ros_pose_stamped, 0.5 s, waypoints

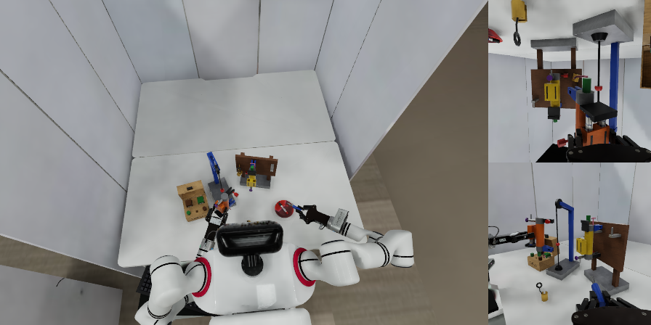R 280 -243 167, 58 77 -26, 80 -60 0, 13. L 302 109 213, 91 -39 12, 39 92 1, 45. Camera -112 20 1326, 49 -3 -87, -10 -100 -2
right_pose: {position: {x: 0.2798, y: -0.2425, z: 0.1668}, orientation: {x: -0.709, y: -0.355, z: -0.544, w: 0.274}}
right_gripper: {position: 0.0125}
left_pose: {position: {x: 0.3022, y: 0.1094, z: 0.2131}, orientation: {x: 0.134, y: 0.648, z: -0.145, w: 0.736}}
left_gripper: {position: 0.0449}

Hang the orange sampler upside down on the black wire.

right_pose: {position: {x: 0.2794, y: -0.2419, z: 0.1677}, orientation: {x: -0.708, y: -0.360, z: -0.543, w: 0.273}}
right_gripper: {position: 0.0000}
left_pose: {position: {x: 0.3202, y: 0.1498, z: 0.2231}, orientation: {x: 0.086, y: 0.631, z: -0.102, w: 0.765}}
left_gripper: {position: 0.0344}
